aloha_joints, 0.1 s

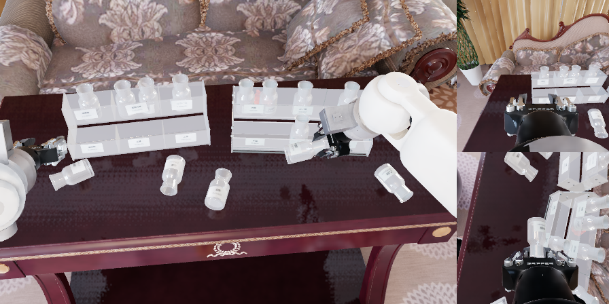R joints 33 39 -61 81 9 -14 -65, 655 -235 84, 42 21 -88, 86 20 46, 31. L joints 122 16 -95 -120 -122 22 -53, 581 320 200, 85 7 -53, 9 -100 0, 54. Camera -3 -11 838, 65 -2 -76, -2 -100 1
[2.124, 0.276, -1.653, -2.099, -2.137, 0.375, -0.929, 0.52, 0.578, 0.680, -1.059, 1.420, 0.157, -0.241, -1.142, 0.30]

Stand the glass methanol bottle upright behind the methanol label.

[2.124, 0.276, -1.653, -2.099, -2.137, 0.375, -0.929, 0.53, 0.625, 0.701, -1.123, 1.615, -0.102, -0.219, -1.035, 0.00]
